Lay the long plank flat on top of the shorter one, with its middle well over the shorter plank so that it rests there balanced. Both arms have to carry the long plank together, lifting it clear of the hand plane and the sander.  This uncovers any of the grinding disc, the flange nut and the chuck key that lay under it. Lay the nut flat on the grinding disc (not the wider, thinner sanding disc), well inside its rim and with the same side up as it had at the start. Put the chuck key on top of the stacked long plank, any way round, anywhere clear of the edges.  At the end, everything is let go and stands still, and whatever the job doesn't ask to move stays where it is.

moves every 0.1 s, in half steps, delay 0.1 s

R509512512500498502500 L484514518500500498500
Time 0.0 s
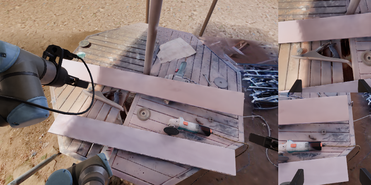C558 R609626285515588545595499469088 L437626346516588544594500466087

R516522525 L468528536501500496500
R531544546502496508500 L439552570500502490500
R539554559502496510500 L424564586501504487500
R547564569501494512500 L411576601499504486500
R545562569500494510500 L411576599501502485500
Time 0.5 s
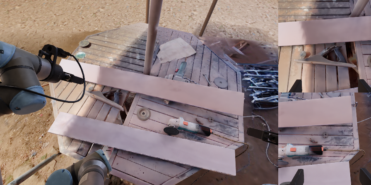C558 R616635295509588546596505472088 L424637360523587544593494464087

R547564567502494510500 L411576601501502485500
R547562567502496510500 L411574599501502485500
R547564567502496510500 L413574601501504487500
R547562569500494510500 L411574601501504487500
R547560569502494510500 L411574601501504487500
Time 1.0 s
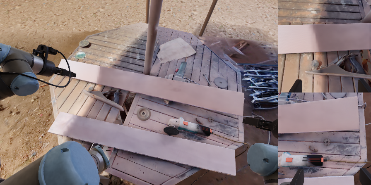C558 R626649310500588548596513476088 L405654383533584544591484463087

R547560569502494510500 L409574600501502485500
R545562567502494510500 L409574600501502485500
R547562569502494510500 L409576602501502485500
R547562569502494510500 L411576601501504485500
R547560569503496512500 L411576601501502485500
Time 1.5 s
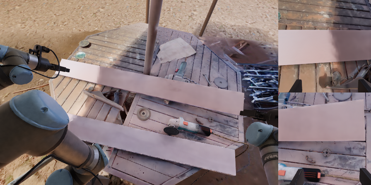C558 R636663325491587549596520481088 L384671405543579543588474461087

R545562567503494512500 L411576599501502485500
R547562569503494512500 L411576599499502486500
R547562569502494510500 L411576599499504486500
R547562569502494510500 L411576601501504487500
R547562567502494510500 L412578599501502487500
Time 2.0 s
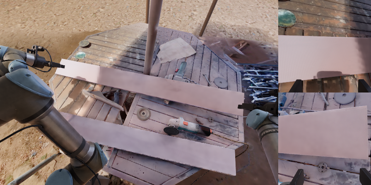C558 R647677341482585550595529486088 L364688428552574542584464459087

R547562567502494510500 L412578599501502485500
R547562567502496510500 L411576599499502486500
R547562569502496510500 L411576599501504485500
R538552557502496508500 L427564581499502488500
R531542544499496506500 L443552563500502490500
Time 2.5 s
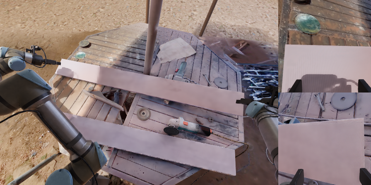C558 R657690356474582551593536490088 L345704450561568541579456457087

R515522519 L472528531
R508510508 L487514513
hold
hold
hold
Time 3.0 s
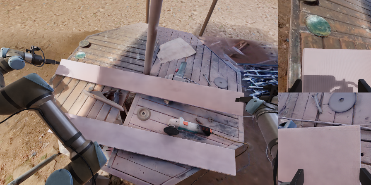C558 R659693359472582550592537491088 L341708454562567541578454457087

hold
R503510503 L503510503
R506522507 L506522507
R510540516 L510544514
R513550520 L514558517
R512546518 L512556518
R507538513 L510542514
R502526510 L509530510
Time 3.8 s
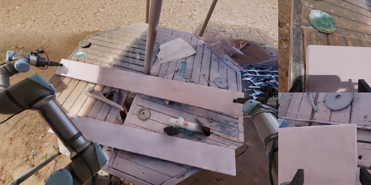C558 R661702362472582550592537491088 L343718457562567541578454457087

R500522508 L510524506
R490512509 L515516501
R481508509 L521510495
R479504507 L523504494
R485500506 L518494498
